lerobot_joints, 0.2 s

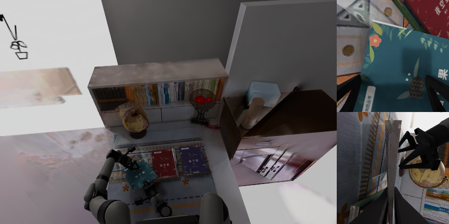R joints 2 27 -70 -113 -86 39 -13, 362 126 92, 81 49 -33, 28 16 95, 7. L joints -32 32 -26 -73 7 50 -70, 506 206 59, -1 -58 -81, -65 -61 45, 89. Camera -113 -13 1204, 70 -4 -71, -8 -100 -3
{"right_j1.pos": 2.1, "right_j2.pos": 26.9, "right_j3.pos": -69.8, "right_j4.pos": -112.6, "right_j5.pos": -86.5, "right_j6.pos": 39.3, "right_j7.pos": -13.0, "right_grip.pos": 8, "left_j1.pos": -32.0, "left_j2.pos": 32.4, "left_j3.pos": -26.2, "left_j4.pos": -72.8, "left_j5.pos": 6.9, "left_j6.pos": 50.4, "left_j7.pos": -70.5, "left_grip.pos": 99}

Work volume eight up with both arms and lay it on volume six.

{"right_j1.pos": 2.1, "right_j2.pos": 26.6, "right_j3.pos": -69.7, "right_j4.pos": -112.7, "right_j5.pos": -86.7, "right_j6.pos": 39.3, "right_j7.pos": -12.2, "right_grip.pos": 0, "left_j1.pos": -32.0, "left_j2.pos": 32.2, "left_j3.pos": -26.4, "left_j4.pos": -72.4, "left_j5.pos": 6.6, "left_j6.pos": 50.4, "left_j7.pos": -70.5, "left_grip.pos": 99}
